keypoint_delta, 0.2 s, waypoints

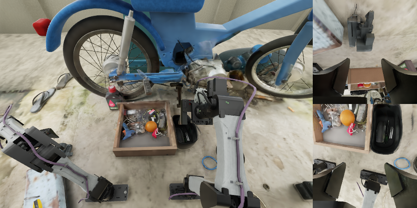R 163 507 327, -27 83 49, 96 24 14, 87. L -537 705 298, 7 99 12, -22 -10 97, 70. Camera 820, 2 76 65, 100 -3 0

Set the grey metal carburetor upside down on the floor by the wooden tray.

R500500500500500500500500500 L500510507512502498505496487
